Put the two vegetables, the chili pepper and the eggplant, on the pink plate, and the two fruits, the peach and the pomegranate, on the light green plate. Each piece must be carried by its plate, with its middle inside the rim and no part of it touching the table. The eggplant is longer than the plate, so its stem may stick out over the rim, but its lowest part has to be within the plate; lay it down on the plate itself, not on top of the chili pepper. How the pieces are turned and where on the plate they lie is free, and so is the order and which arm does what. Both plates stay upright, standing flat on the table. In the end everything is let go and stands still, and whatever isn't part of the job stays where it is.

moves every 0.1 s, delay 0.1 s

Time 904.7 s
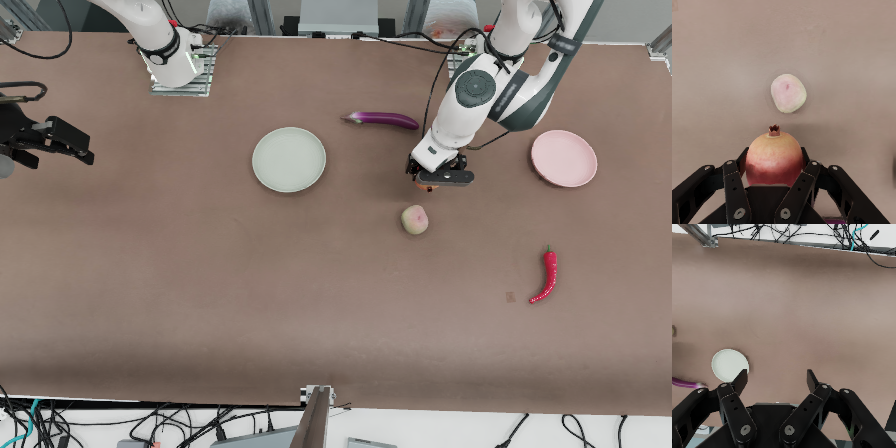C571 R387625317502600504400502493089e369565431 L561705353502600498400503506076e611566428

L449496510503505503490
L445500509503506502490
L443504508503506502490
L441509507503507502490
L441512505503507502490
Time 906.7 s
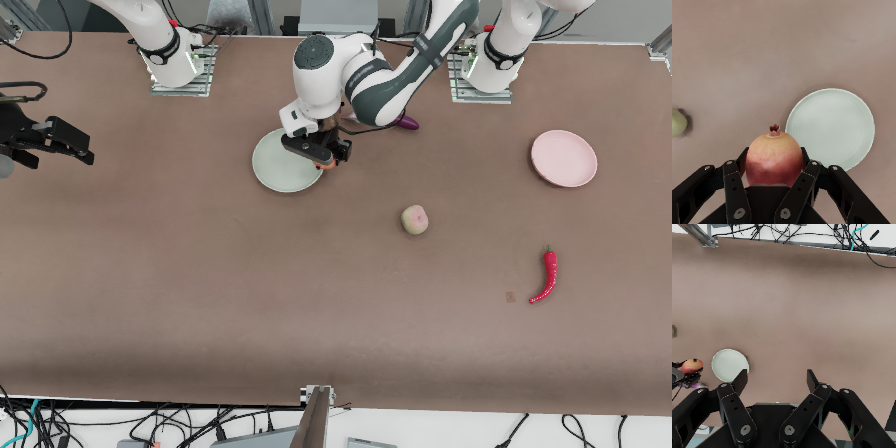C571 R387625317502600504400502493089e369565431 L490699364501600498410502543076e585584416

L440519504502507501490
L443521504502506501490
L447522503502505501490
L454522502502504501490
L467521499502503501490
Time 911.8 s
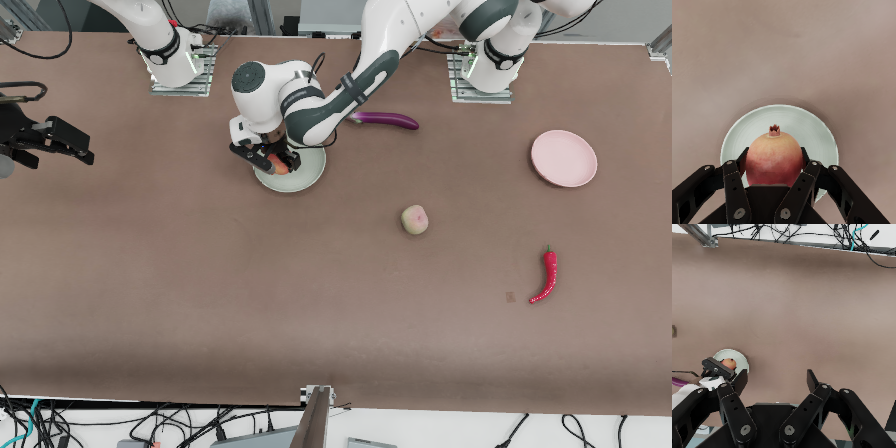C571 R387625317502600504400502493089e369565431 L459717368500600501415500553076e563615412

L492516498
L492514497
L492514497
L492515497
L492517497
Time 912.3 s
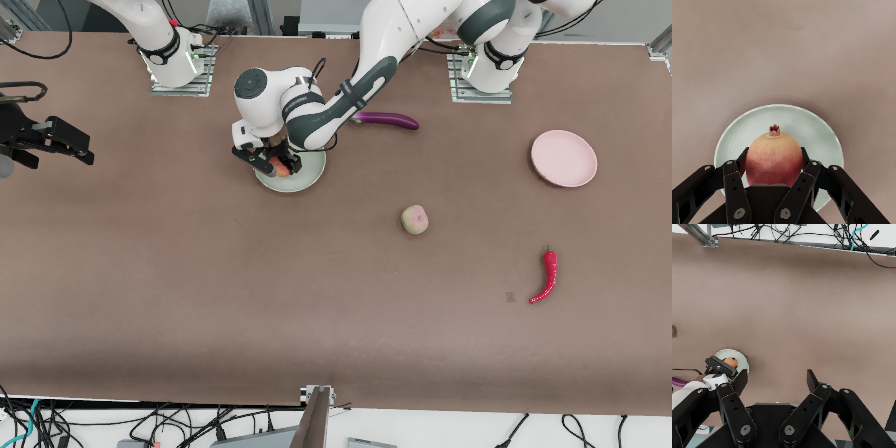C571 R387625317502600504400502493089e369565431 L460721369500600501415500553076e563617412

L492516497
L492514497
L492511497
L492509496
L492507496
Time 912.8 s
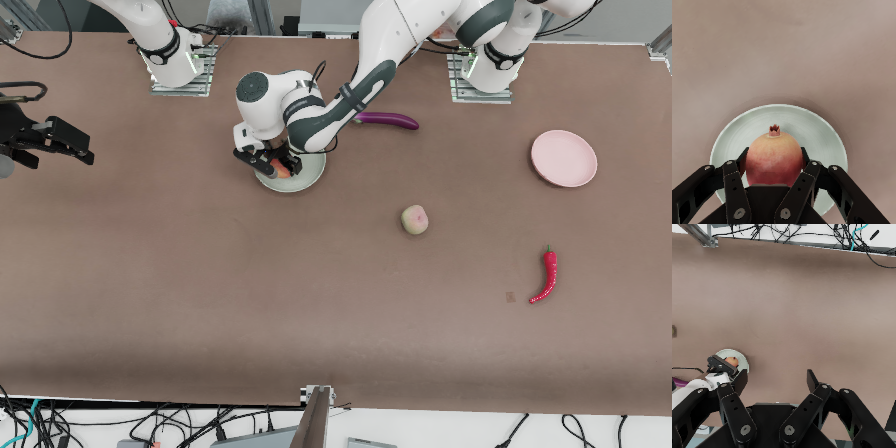C571 R387625317502600504400502493089e369565431 L460724369501600501415500553076e562618412

L491506496
L491503496
L493500496
L496498496
L498498497
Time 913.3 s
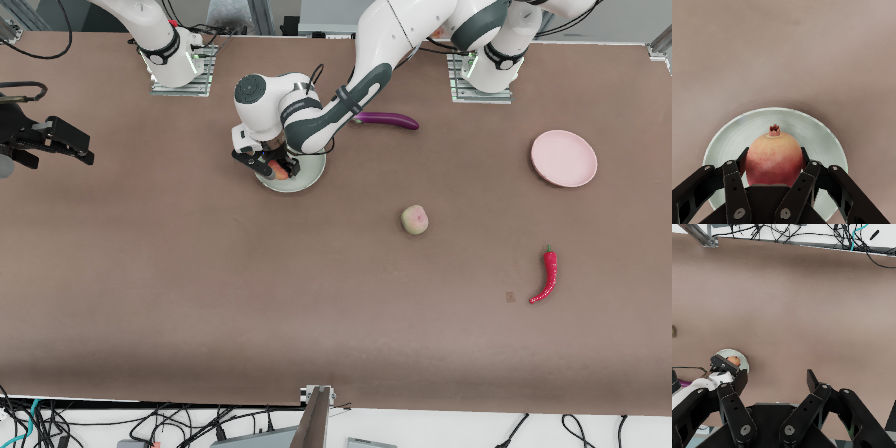C571 R387625317502600504400502493089e369565431 L458726368500600500415500552076e561621412

L500498498
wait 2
L501499501
L501499501
L501499501
L501499501
L501499501
L501499501
L501499501
L501498501500500500514
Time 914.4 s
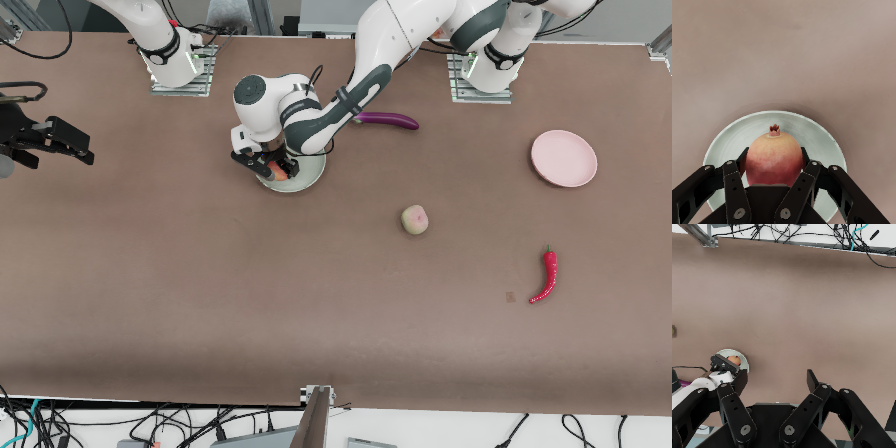C571 R387625317502600504400502493089e369565431 L457726368500600500415500552076e561622412

L501497501500500500513
L501494501500500500513
L501492501500500500510
L502467501
L503444501
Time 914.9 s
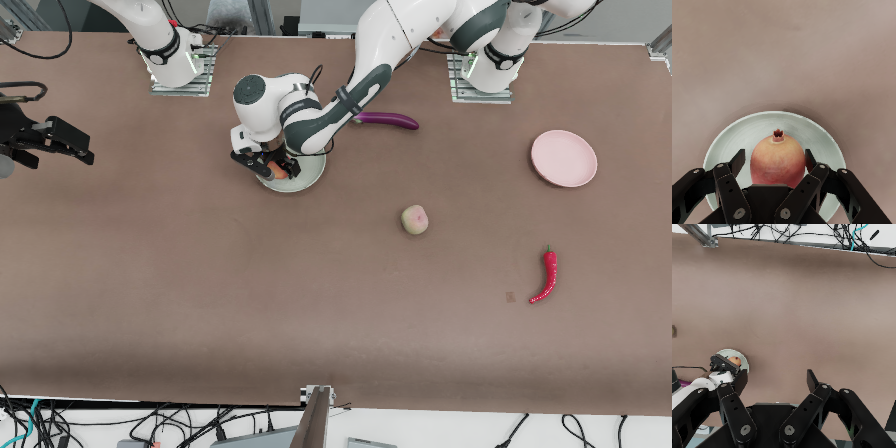C571 R387625317502600504400502493089e369565431 L457725367500600499414500552088e561621412

L516436497
L530438493501501500500
L545458490502503500500
L556478490503505499500
L560492492504506499500
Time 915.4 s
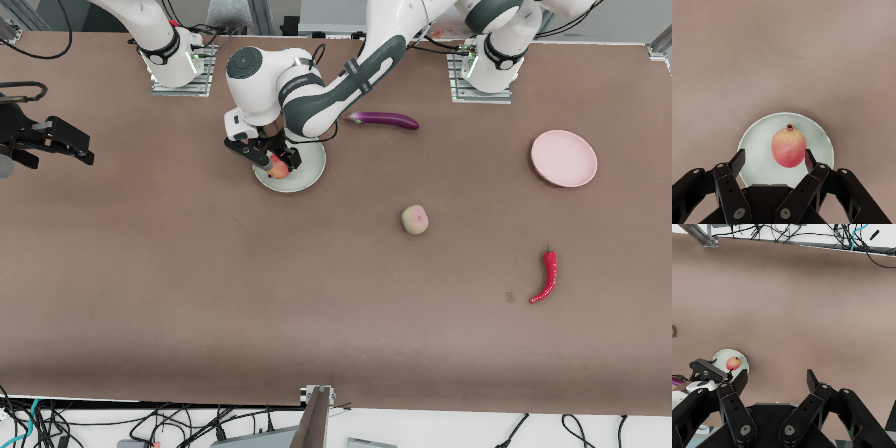C571 R387625317502600504400502493089e369565431 L462706362500600496414502552088e566609412

L558499494504507501500
L556501496504508501500
L555500497504509502500
L555498497503509502500
L554496497503509502500
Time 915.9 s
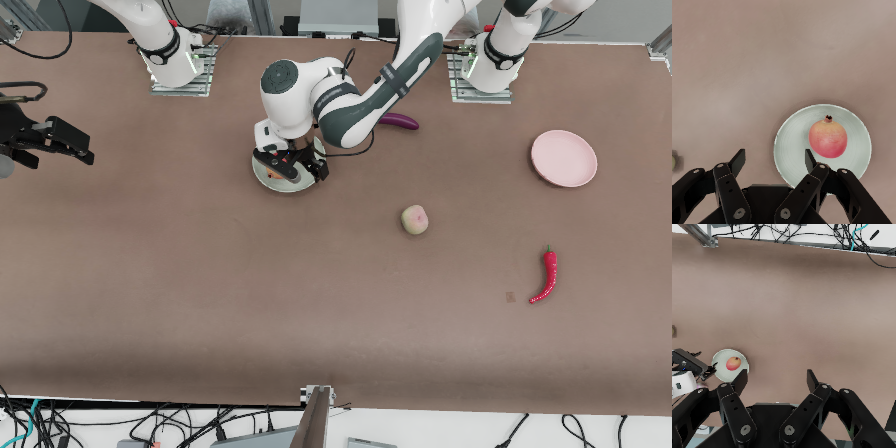C571 R387625317502600504400502493089e369565431 L480705355502600497418503557088e577598409

L554495497503509502500
L554495497503509502500
L554496497503508503500
L553496497503508503500
L554497497503508503500
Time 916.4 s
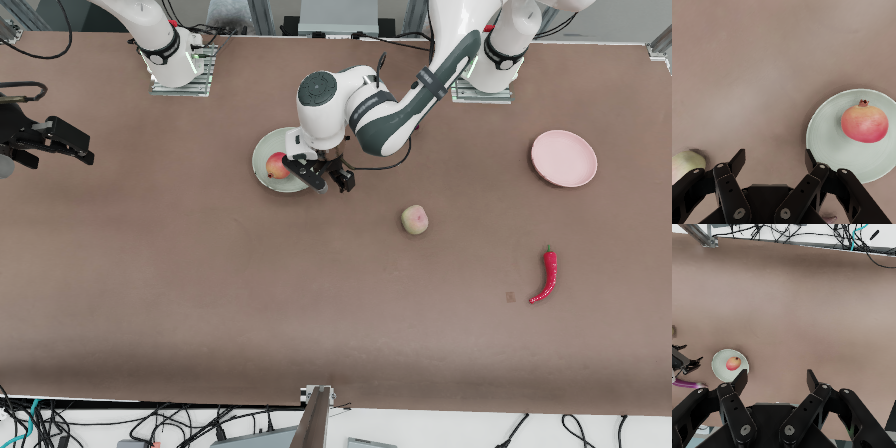C571 R387625317502600504400502493089e369565431 L498705348503600497424504564088e586590408

L553496497504509503500
L552496498504508503500
L551496498503508504500
L551496498503508504500
L551496498503508504500
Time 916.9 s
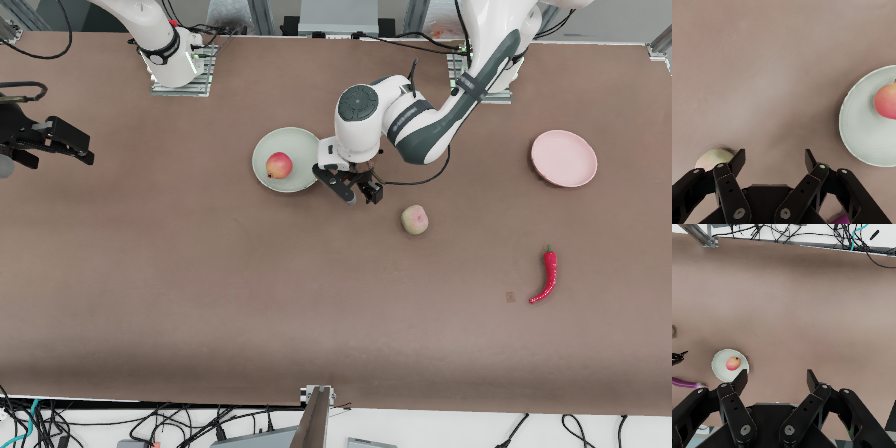C571 R387625317502600504400502493089e369565431 L515705341503600497430504571088e595584408

L551496498503507504500
L550496498503507504500
L550496498503507504500
L549497498502507504500
L549499497502506504500
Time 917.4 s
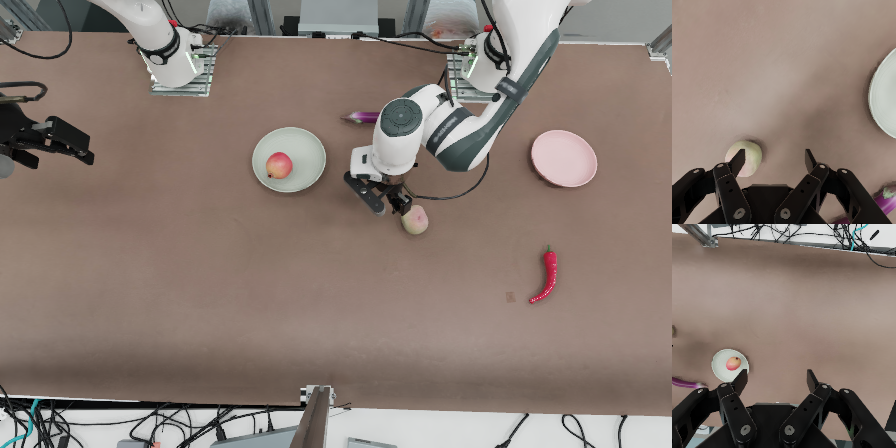C571 R387625317502600504400502493089e369565431 L533705334503600498436503577088e603580408

L548501498502506504500
L535500502502504503500
L531502503502503504500
L526502504501503504500
L525503504501503504500
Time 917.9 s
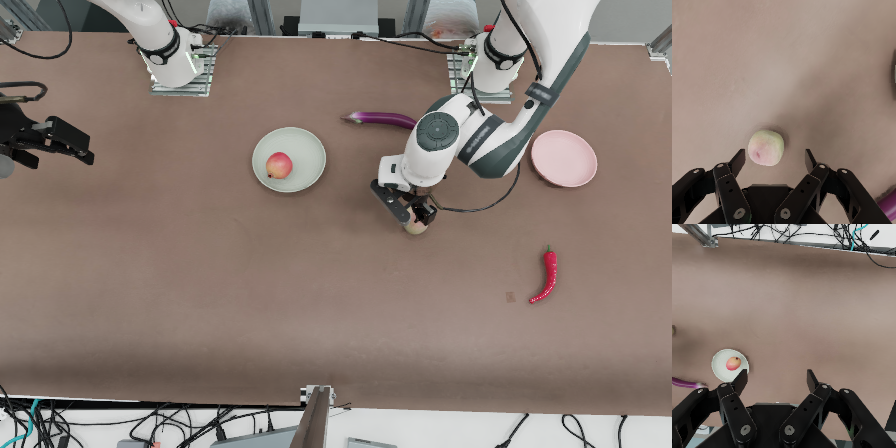C571 R387625317502600504400502493089e369565431 L547707330503600499441503580088e608578408

L524503505501503503500
L522502505501502503500
L519502506501501503500
L516501506501501503500
L515501506501501503500
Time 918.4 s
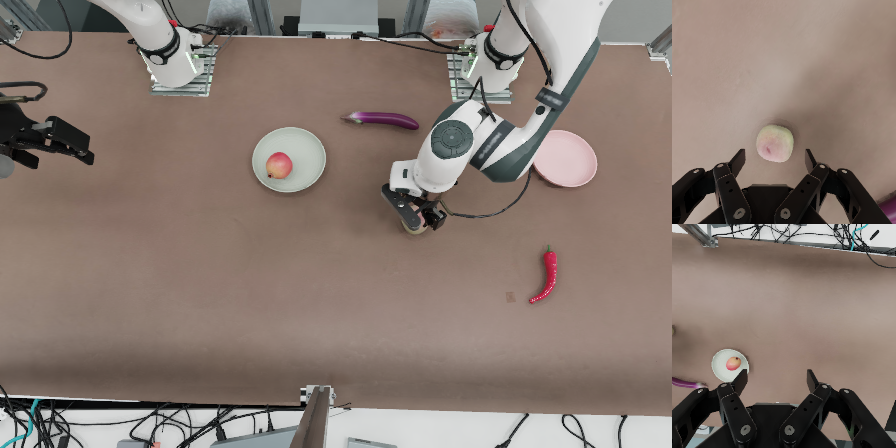C571 R387625317502600504400502493089e369565431 L553709328503600499442502582088e610578407

L515502506501501503500
L515502505501501504500
L514503505501501504500
L511502506501501504500
L508501507501501503500
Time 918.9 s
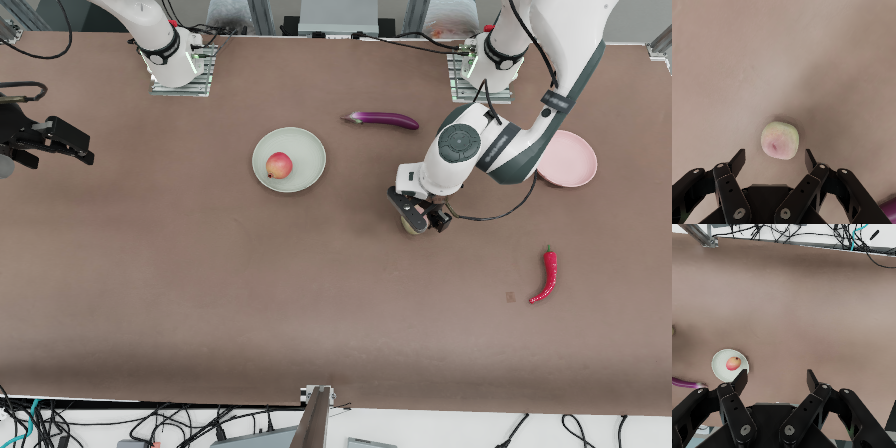C571 R387625317502600504400502493089e369565431 L556710327503600499443502582088e611578407

L506500508501501503500
L504500508501501503500
L504500508501501503500
L504500508501501503500
L505499508501501503500
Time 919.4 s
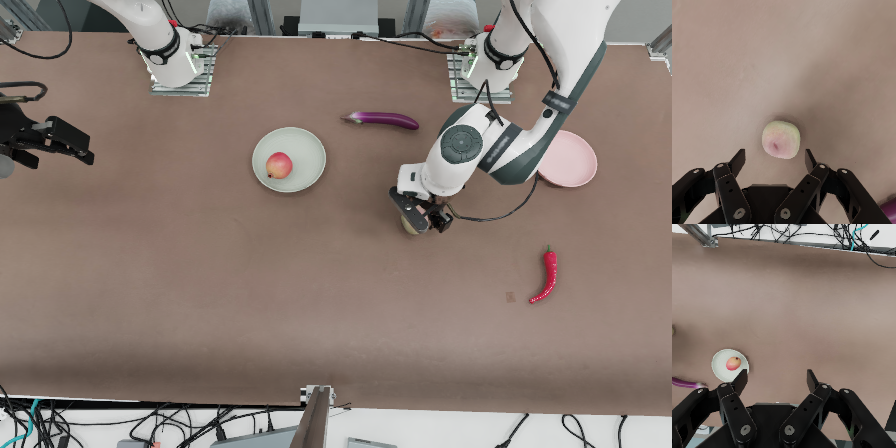C571 R387625317502600504400502493089e369565431 L557711327502600500443501582088e611578407

L505497506
L505496504
L503495502
L500497501
hold
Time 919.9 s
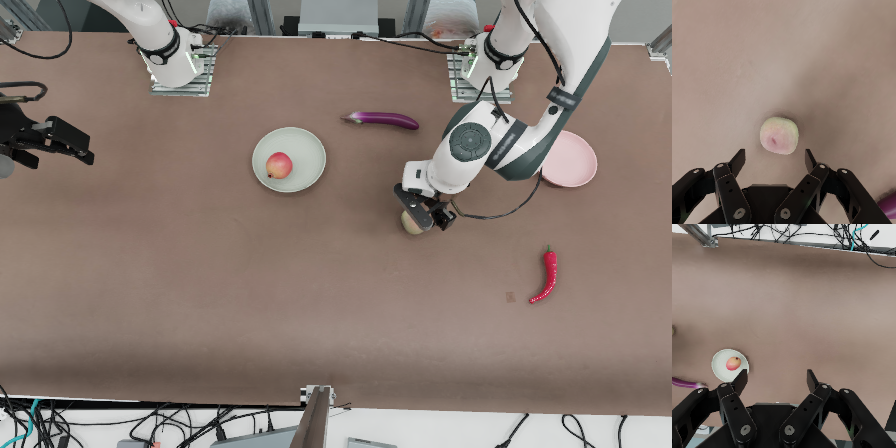C571 R387625317502600504400502493089e369565431 L558710329500600500443500583088e612577409

L498501500
L498502500
L498502500
L497502500
L497502499
L497502499
L497502499
L498502499
L498502499
L498502499
L499502499
L495515498
L492525497
L491529496
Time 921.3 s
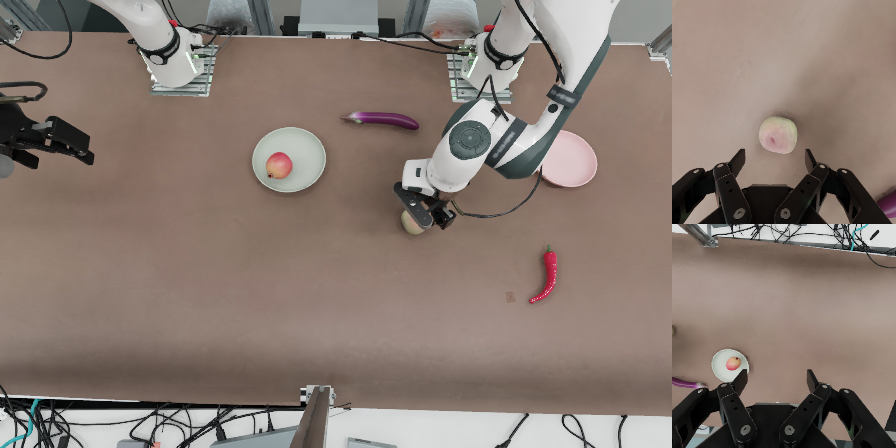C571 R387625317502600504400502493089e369565431 L558711329500600500444500583088e612577409

L494531494
L498528492
L501523490498498498500
L502519490497498498500
L503515490497499497500
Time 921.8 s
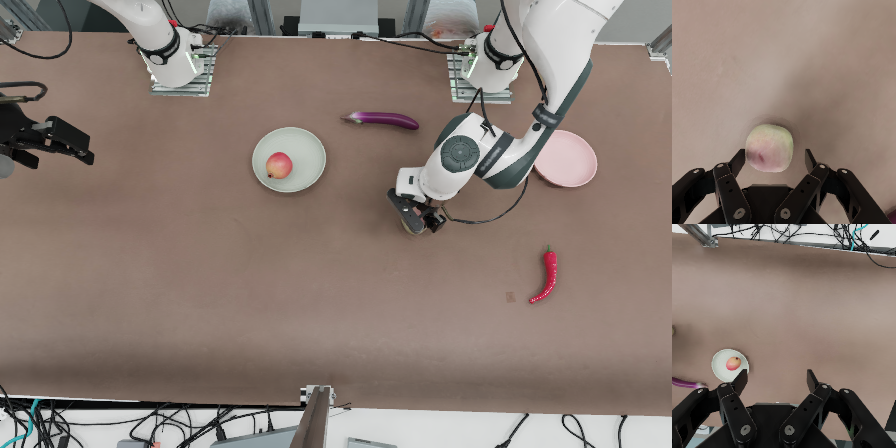C571 R387625317502600504400502493089e369565431 L555721331497600503444496583088e610581404

L503510491497499497500
L503509491497499497500
L503511493497499497500
L503513493497499497500
L503515494497499497500
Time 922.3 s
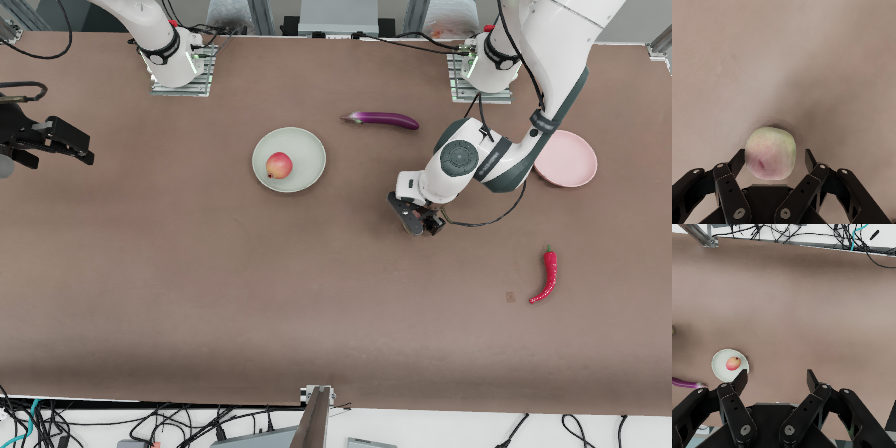C571 R387625317502600504400502493089e369565431 L555724330497600502444496583089e610583402

L503513493497499496500
L503509492497499496500
L503505492497499496500
L503502491497499497500
L504501491497500497500
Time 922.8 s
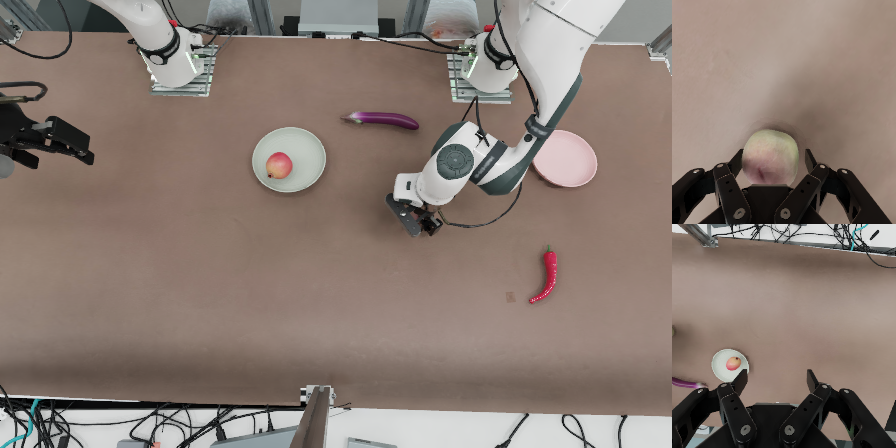C571 R387625317502600504400502493089e369565431 L555727330497600503444496582089e609585400

L505501491497499497500
L504502493497499497500
L503502495
L501502498
hold
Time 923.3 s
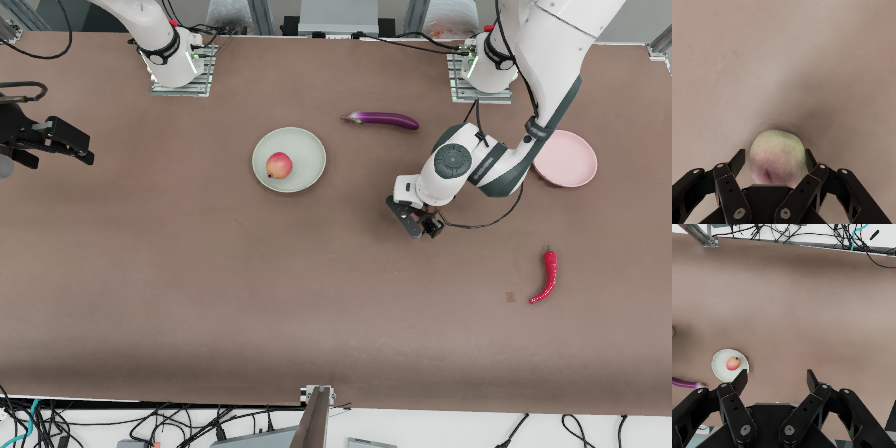C571 R387625317502600504400502493089e369565431 L556727328500600500443500582089e609585400

hold
hold
hold
L500499500500500500460
L500498500500501500460
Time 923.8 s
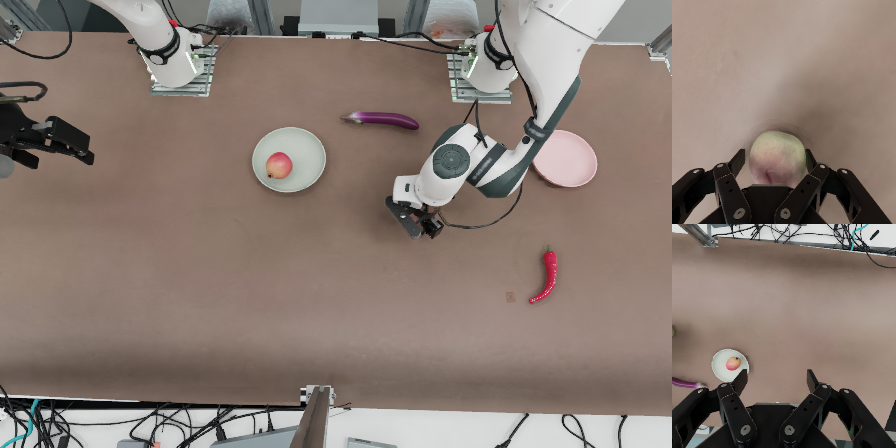C571 R387625317502600504400502493089e369565431 L556727328500600500443500582089e608585400

L500498500500501500460
L500498501500500500460
L500498501500500500460
L500498501500500500460
L488478509500500500460
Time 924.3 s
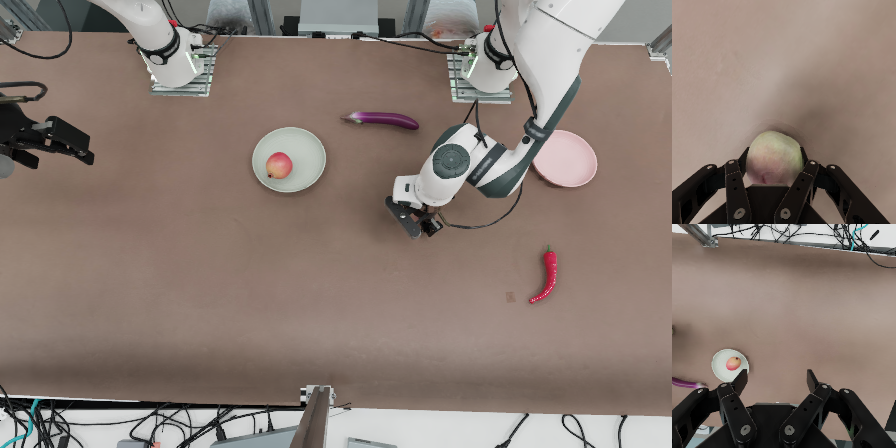C571 R387625317502600504400502493089e369565431 L556727328500600500443500582073e608585400

L475459518
L462444528
L455435537501500499490
L458441540
L462453539
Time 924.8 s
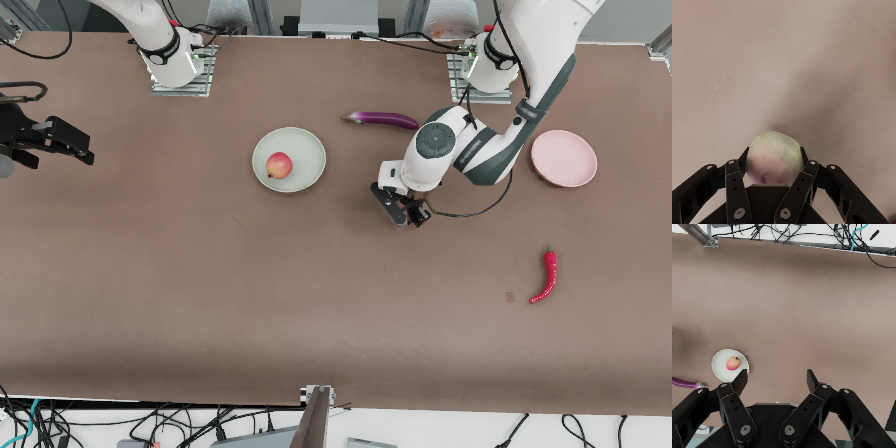C571 R387625317502600504400502493089e369565431 L544715333500600498445502583073e607581405

L467468538503499501490
L469479536504499501490
L468488536504499501490
L466492537504498501490
L463493537504498501490
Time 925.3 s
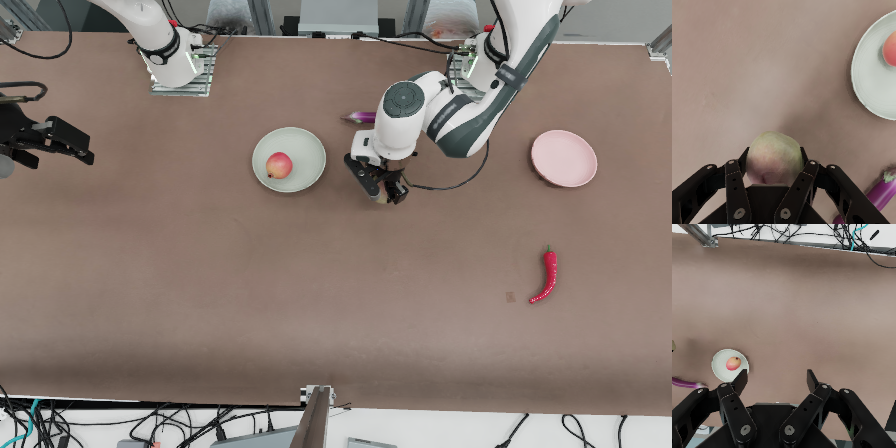C571 R387625317502600504400502493089e369565431 L529705343500600497446503584073e603576413

L461494536504498501490
L460495535504499500490
L460497533504499500490
L459499532504499500490
L458501531504499500490
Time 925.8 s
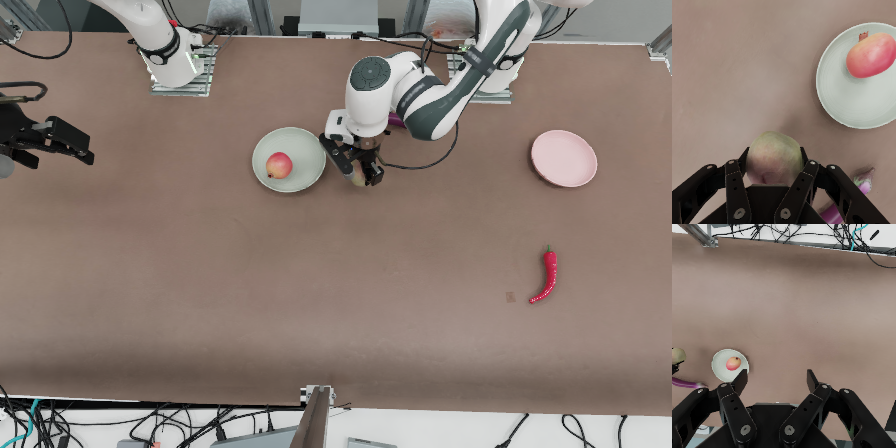C571 R387625317502600504400502493089e369565431 L515703355500600497446503584073e598577416

L458502530504499500490
L458503529504499500490
L458503529503500500490
L458503528
L458503528
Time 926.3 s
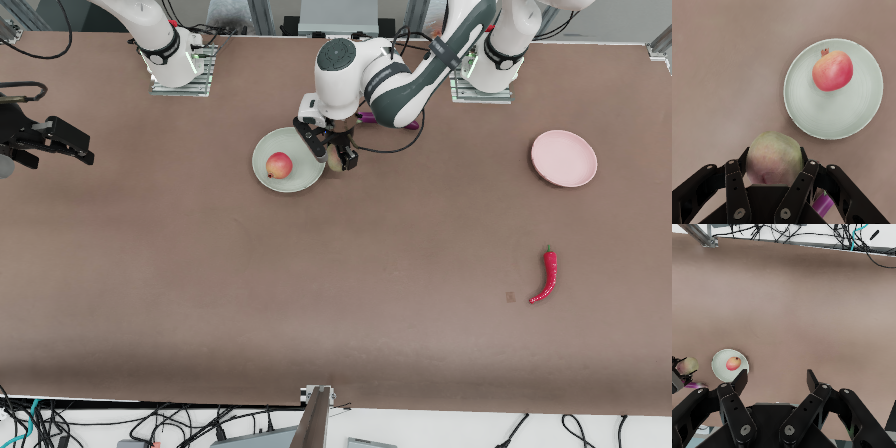C571 R387625317502600504400502493089e369565431 L499703366499600498446501584073e591580416

L458504527
L459505526
L461507524
L465508521
L471508517
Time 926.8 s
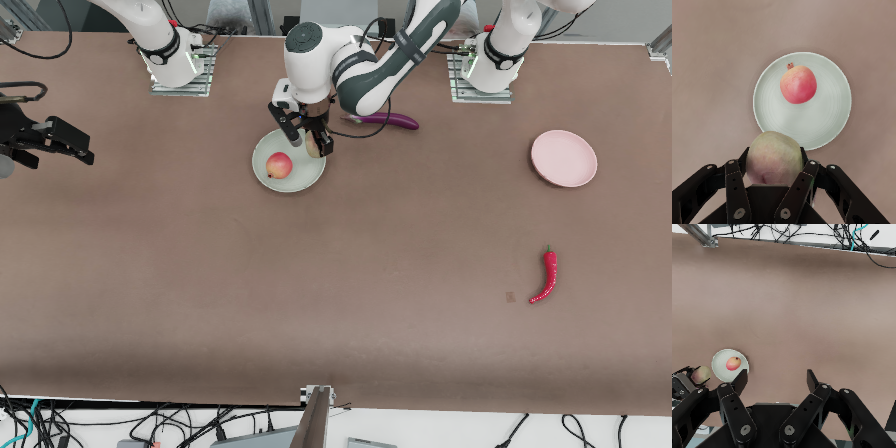C571 R387625317502600504400502493089e369565431 L484704377499600498447501585073e584584417

L481506510
L485506507
L488506506
L488505506
L489505507
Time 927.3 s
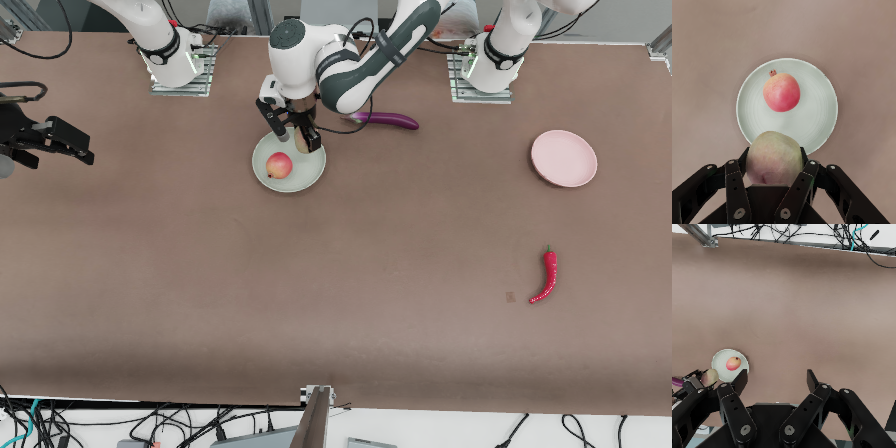C571 R387625317502600504400502493089e369565431 L477706381499600499447500585073e579588416

L489505507
L490505507
L491505506
L492505505
L494504503
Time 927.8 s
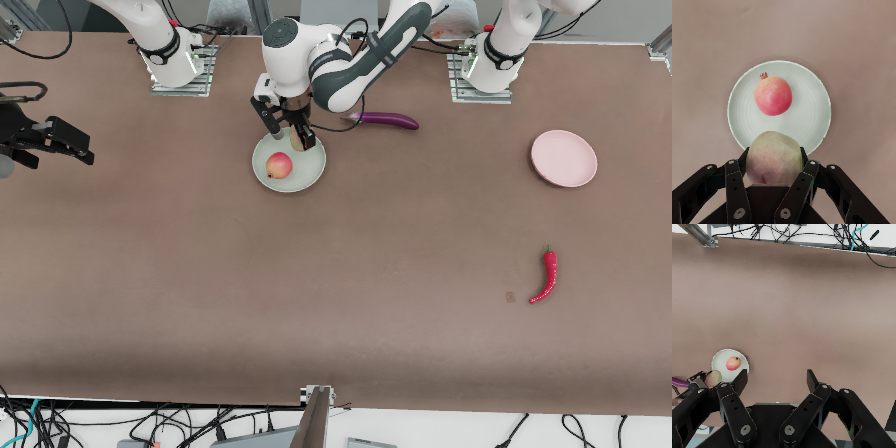C571 R387625317502600504400502493089e369565431 L474707383499600499447500585073e577590416

L495503502
L497502501
L498501501
hold
hold
